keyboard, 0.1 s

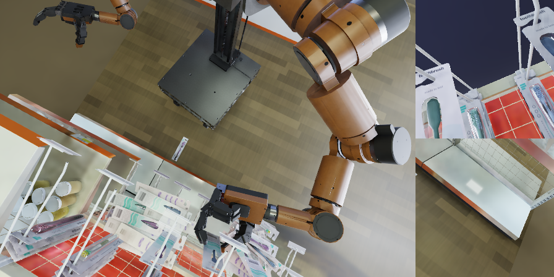R -716 885 693, -32 71 -63, 87 -5 -50, 150, tips -94 -46 167, -185 -207 114, -161 -231 111, -37 -90 44, -19 -109 35. L 19 584 -196, -39 -33 -86, -81 -33 49, 45, tips -92 74 148, -109 131 148, -75 137 148, -37 91 42, -19 109 35. Base. Head 24 29. Camera 1605, 0 98 18, 100 0 0

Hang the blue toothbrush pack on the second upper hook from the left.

L> a1 s2 x1
